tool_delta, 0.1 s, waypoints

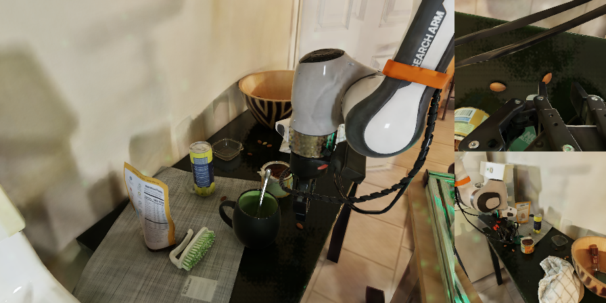R 147 480 481, 0 100 -1, -41 -1 -91, 32. Camera 540, -3 55 84, 100 5 0

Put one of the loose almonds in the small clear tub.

R495496520501499501499
